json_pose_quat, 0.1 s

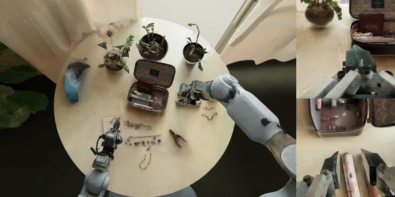R 551 -34 99, 0 46 -89, 100 1 1, 33. L 416 225 98, 95 -12 -27, -13 -99 -1, 0. Camera 269 71 1353, 20 3 -98, 15 -99 0
{"right": {"position": [0.551, -0.034, 0.099], "rotation": [0.167, -0.683, -0.691, -0.169], "gripper": 0.033}, "left": {"position": [0.416, 0.225, 0.098], "rotation": [0.035, 0.796, -0.052, 0.602], "gripper": 0.000}}

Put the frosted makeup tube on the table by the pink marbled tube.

{"right": {"position": [0.544, 0.005, 0.098], "rotation": [0.171, -0.689, -0.684, -0.170]}, "left": {"rotation": [0.035, 0.796, -0.053, 0.602]}}
